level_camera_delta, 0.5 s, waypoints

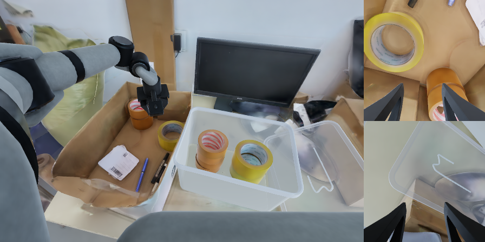R 451 334 200, 0 100 0, -46 0 89, 44. L -97 445 485, -1 100 1, -98 -1 -22, 44. Base. Camera 620, 0 72 70, 100 0 0

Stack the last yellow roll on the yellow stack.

R500500500500500500501 L507580493500506499501 B500500500
